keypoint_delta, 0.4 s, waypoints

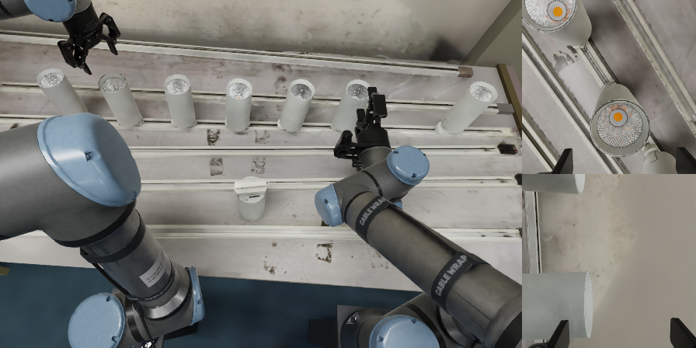R 290 651 530, 1 0 100, 2 -100 0, 87. L -412 615 609, -6 100 -3, 56 6 83, 88. Camera 892, 1 91 42, 100 -2 0

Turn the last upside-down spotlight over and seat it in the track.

R440502453402515473476524511
